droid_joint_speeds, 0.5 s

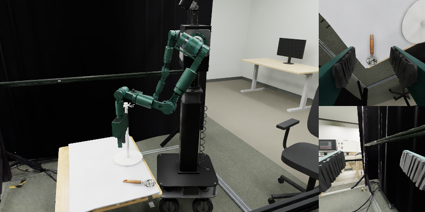R joints -85 76 104 -12 3 -84 13, 540 -475 306, 97 0 24, 0 -100 -1, 80. L joints 61 82 -87 -75 -10 103 -5, 441 453 273, 0 0 -100, -20 -98 0, 49. Torso joints 60. Base. Camera 229 1690 957, -1 -94 -34, -100 1 0

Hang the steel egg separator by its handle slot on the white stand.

[0.00, 0.00, 0.03, 0.02, -0.03, -0.01, 0.00, 0.00, 0.05, 0.00, 0.00, -0.04, 0.00, 0.00, 0.02, 0.40, -0.034, 0.000, 0.000, 0.000]
